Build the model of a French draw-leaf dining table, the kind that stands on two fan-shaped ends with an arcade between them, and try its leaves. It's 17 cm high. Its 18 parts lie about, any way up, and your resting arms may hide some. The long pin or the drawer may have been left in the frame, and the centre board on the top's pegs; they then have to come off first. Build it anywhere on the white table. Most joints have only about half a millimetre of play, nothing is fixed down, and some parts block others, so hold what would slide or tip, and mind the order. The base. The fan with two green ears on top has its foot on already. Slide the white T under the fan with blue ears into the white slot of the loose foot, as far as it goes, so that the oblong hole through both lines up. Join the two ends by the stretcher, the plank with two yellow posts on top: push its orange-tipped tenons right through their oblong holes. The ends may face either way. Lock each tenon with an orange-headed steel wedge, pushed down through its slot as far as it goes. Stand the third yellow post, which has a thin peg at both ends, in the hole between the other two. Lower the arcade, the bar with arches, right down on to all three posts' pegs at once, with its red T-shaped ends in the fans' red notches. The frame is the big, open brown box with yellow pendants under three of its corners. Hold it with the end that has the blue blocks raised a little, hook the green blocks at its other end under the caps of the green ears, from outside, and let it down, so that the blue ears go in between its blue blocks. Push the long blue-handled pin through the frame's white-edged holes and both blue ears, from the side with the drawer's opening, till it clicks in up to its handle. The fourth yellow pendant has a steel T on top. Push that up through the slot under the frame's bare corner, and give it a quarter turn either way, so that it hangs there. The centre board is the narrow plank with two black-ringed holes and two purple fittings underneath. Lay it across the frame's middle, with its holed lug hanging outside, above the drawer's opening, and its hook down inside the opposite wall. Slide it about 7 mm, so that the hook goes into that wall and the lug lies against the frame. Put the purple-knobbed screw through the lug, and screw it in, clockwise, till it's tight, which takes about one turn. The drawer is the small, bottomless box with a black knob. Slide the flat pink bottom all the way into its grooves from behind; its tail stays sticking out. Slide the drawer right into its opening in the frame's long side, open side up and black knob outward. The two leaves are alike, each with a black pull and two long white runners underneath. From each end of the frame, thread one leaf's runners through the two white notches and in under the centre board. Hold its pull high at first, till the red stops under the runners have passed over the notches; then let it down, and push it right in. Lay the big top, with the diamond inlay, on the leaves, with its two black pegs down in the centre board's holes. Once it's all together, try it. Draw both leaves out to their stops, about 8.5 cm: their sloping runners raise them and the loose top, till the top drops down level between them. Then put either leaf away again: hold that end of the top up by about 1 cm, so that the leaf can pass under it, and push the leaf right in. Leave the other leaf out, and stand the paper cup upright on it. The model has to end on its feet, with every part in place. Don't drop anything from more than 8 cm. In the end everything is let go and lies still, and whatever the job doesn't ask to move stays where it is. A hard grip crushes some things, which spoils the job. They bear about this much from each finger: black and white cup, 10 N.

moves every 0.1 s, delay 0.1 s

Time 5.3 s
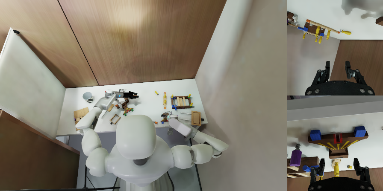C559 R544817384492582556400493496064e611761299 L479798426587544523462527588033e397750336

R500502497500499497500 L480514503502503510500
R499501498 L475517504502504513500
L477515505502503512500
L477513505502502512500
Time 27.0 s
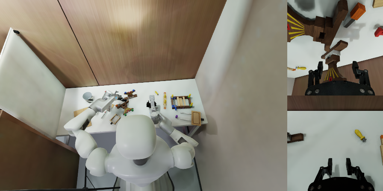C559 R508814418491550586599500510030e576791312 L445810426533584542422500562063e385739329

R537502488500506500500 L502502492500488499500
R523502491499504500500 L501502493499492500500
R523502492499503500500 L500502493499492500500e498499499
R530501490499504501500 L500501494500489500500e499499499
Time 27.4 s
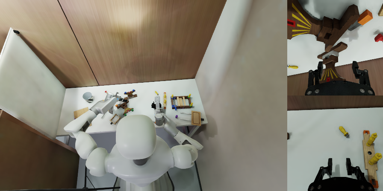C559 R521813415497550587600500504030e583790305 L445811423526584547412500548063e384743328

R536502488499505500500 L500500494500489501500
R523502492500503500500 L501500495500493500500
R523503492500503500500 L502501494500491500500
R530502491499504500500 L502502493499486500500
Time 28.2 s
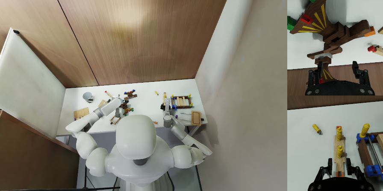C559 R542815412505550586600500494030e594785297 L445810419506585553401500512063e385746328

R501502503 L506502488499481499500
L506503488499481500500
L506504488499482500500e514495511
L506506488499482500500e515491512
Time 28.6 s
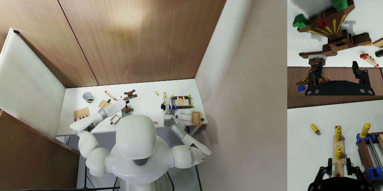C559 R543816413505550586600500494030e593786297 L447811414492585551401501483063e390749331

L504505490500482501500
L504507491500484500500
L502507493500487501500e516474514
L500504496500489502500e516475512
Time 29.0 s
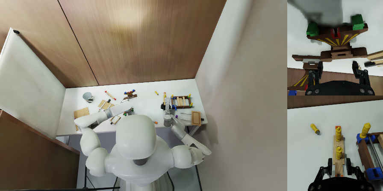C559 R543816413505550586600500494030e593786297 L449815410480586547409501459063e396744336

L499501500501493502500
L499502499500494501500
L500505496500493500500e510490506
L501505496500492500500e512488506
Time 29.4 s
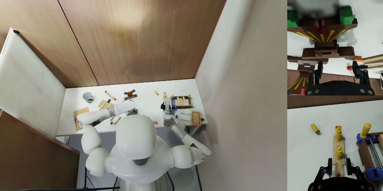C559 R542816413505550586600500494030e593786297 L450816408474586544415501448063e401739340

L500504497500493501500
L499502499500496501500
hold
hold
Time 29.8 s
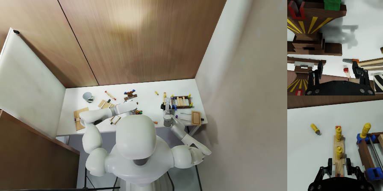C559 R542816413505550586600500494030e593786297 L450818407471586542419500442063e404736342

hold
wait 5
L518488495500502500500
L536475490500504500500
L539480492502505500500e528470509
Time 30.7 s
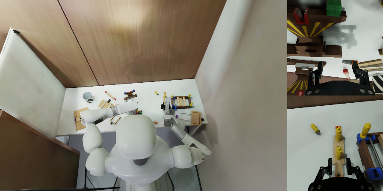C559 R542816413505550586600500494030e593786297 L454816405471587540418500442063e407734343

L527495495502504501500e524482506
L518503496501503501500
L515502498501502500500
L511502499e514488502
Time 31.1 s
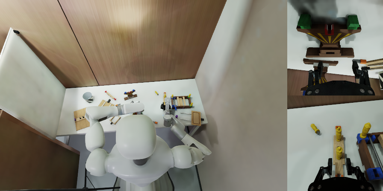C559 R542816413505550586600500494030e593786297 L465814403472586543416500446063e415727345

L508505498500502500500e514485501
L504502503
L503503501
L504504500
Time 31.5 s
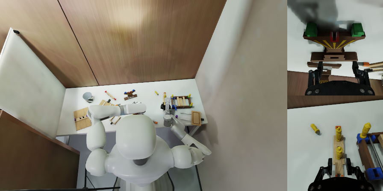C559 R542816413505550586600500494030e593786297 L468816402473586543415500448063e420724346

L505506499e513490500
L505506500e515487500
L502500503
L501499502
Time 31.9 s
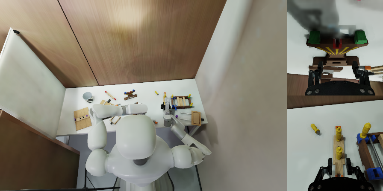C559 R542816413505550586600500494030e593786297 L470818401473586543415500448063e424722346

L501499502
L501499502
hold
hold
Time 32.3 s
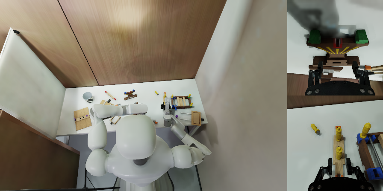C559 R542816413505550586600500494030e592786298 L470818402473586544415500448063e424722346

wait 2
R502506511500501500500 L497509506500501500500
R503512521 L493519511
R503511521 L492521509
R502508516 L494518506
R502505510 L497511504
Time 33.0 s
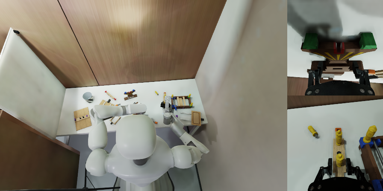C559 R543820420506550586600500493030e590787301 L468824406474586544414500448063e424725347

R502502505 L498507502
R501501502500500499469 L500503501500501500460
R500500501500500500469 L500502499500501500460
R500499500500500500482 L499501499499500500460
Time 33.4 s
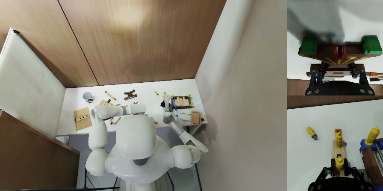C559 R543821422506550586600500493016e589787302 L468826407474586544414500449050e425727347

R501499500500500500486 L499501499499500500460
R501500500500500500486 L499501499500500500460
R501500500501500500486 L499501499500500500460
R501497500 L499498499
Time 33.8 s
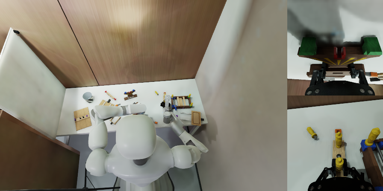C559 R543821422505550586600501493015e589787302 L468826407474586544414500449048e425726347

R501495500 L499495499
R501478500 L500478500e499481498
R501463501 L501462502e498471497
R501471503 L500471505
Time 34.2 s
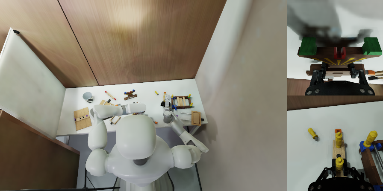C559 R543816421506551586600500494015e589787303 L468822405474587543414499449048e424724346

R500489502 L500489503
hold
L500498501
L500498501
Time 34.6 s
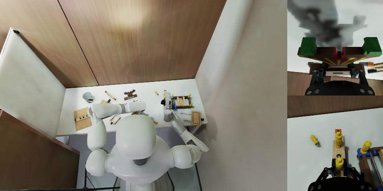C559 R543811422506550587600500493015e590786304 L468817406474586544414500449048e422719346

L500498501
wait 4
L493497498496496494490
L486495495493492487490
L482493496492490485490
L483493494491491485490
L484493494492491484490e466495489
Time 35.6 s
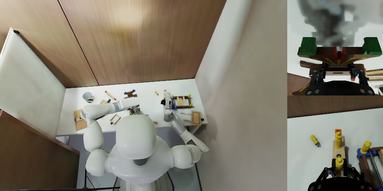C559 R543811422506550587600500493015e590786304 L463815404483592535420507441048e413719344

L483494494492491484490e468496487
R486498495499492500490 L482493495492491486490
R471495490499484500490 L483493495491490485490
R480495493500489499490 L491496498495494491490
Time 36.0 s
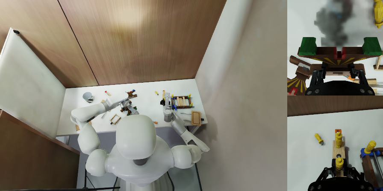C559 R539811421499550586600500501015e591785303 L456812401503598521433518428048e398718338

R481496493500489499490 L489498498495494491490
R471494491500483500490 L488497494493493487490
R481495494501489500490 L487498498496494491490
R482495494501489499490 L489497497495494491490
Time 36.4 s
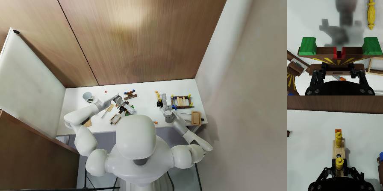C559 R529809417482550585598501520015e595781303 L451810399516598514443521421048e389720333

R471495490500483500490 L489496494492492487490
R481495493500489500490 L488498498495494491490
R482496493500489499490 L488498497495494491490
R471495490500483499490 L487495494492492487490e485504488
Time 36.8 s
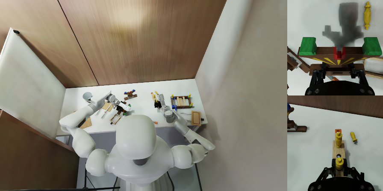C559 R520807413467550580593501538015e598778304 L447808397530595509453523415048e383723328

R481495494500489499490 L487498498495494492490e490501491
R482495494500489500490 L487498498495494492490
R471495490500483500490 L487494495493492487490
R482496495501489499490 L487498498495494491490
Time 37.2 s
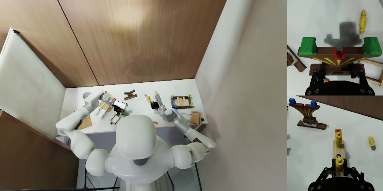C559 R510805409451550571583501556015e599775307 L442806395544590504465522409048e379724324

R482496495500489499490 L489499497495494491490
R472496490500483500490 L488496494492492487490
R482495495501489500490 L486499497495494492490
R481496494500489500490 L488498497495494491490
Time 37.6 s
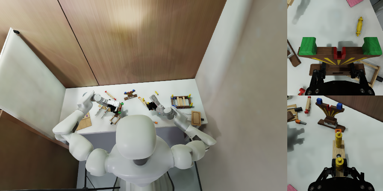C559 R500803406438550560570500571015e599773311 L437805393557582502477518404048e375727319

R471495489500483500490 L487495495493492486490e493504492
R480496494500489500490 L486500498495494492490e496500495
R481496495500490499490 L486499497494495493490
R471495490500484499490 L487493496493493487490
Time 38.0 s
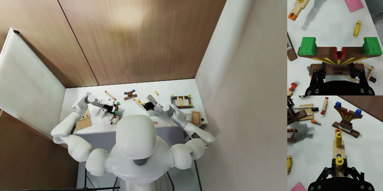C559 R492801402428551548556500583015e597771316 L433803391568573501487513402048e372729316

R479494494500489500490 L487499498495494492490
R480495495500489500490 L488500497495494492490
R472496490500483500490 L489495496493492488490
R479495494501488500490 L488500497495494493490
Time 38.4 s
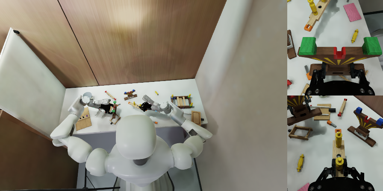C559 R482799398420551532538501592015e593770323 L429800390578562502498507400048e371731314

R480496495500489500490 L490500497496496493490
R472495490500483500490e480499521 L490496496495494490490
R479495494500489500490 L490500498496495494490e498500497
R482496495500491500490 L496502499e501496502
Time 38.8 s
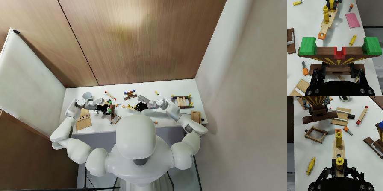C559 R472797394415551516519500598015e587769330 L424799388585553505506500400048e369734311

R480497492500488500490
R478495493500488500490
R488498497500494499490
R490499498500495500490
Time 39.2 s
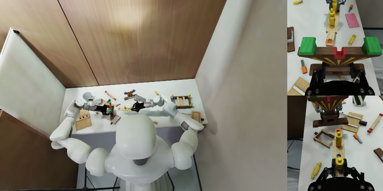C559 R466796391414550504505501600015e581767335 L424800388585552505507499400048e369733311

R489500496500494500490
R489499496500494500490
R491499497500495500490
R492499498500496499490
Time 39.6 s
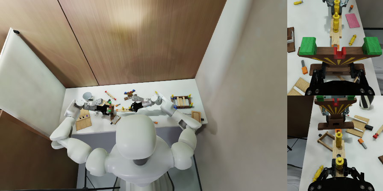C559 R461795389414550497497501600015e577766338 L424799388585552505507499400048e369733312

R494500498 Le502494503
R495501499 Le502493503
R495504499
R493504499500499500490
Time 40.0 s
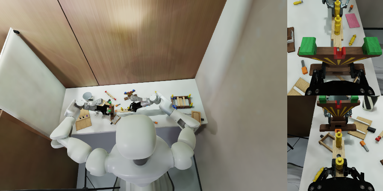C559 R459795389414551495494500600015e575766340 L424799388585552505507499400048e370732312

R495503500
R498502499
hold
hold
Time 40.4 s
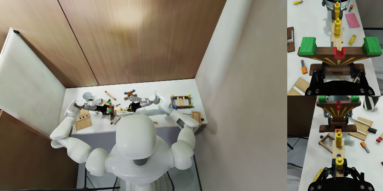C559 R458796389414551494494501600015e574766340 L424800388585552505507499400048e370731312

hold
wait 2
R499500500
R498498501
R497498501
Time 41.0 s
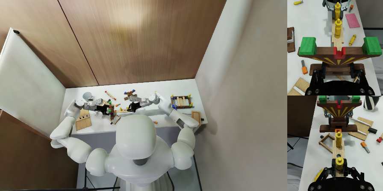C559 R457796388414551494493501600015e574766340 L424799388585552505507499400048e370731312

R497499501
R496500501
R495500502
R495500501
